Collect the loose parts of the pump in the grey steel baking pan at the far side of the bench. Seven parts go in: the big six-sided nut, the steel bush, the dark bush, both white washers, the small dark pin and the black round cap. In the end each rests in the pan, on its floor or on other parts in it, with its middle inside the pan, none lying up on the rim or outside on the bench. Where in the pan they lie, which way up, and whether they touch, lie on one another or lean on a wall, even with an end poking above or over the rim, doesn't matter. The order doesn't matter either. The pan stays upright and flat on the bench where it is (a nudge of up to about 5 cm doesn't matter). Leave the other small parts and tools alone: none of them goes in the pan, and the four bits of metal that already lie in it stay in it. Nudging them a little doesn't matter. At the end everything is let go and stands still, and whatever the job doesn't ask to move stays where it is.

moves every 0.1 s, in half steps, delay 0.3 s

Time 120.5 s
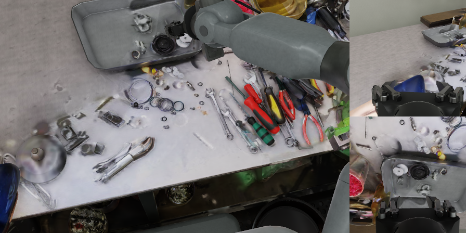C570 R501755406478583551409500460059e582647315 L380732280511554583599503485089e412701142

done
